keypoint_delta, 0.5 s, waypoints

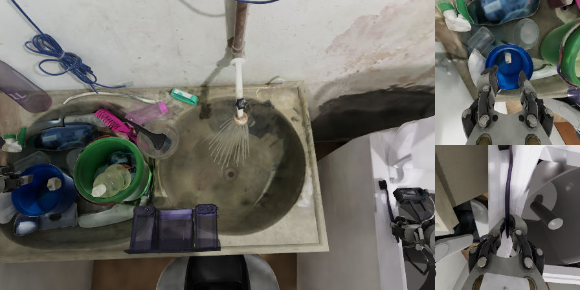R 529 803 -4, -1 97 22, 100 0 5, 9. L -553 714 125, 2 95 32, 100 0 -6, 40. Camera 854, 0 96 30, 100 0 0

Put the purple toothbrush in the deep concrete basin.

R489438501508501501490501500 L500500500504500500495500500
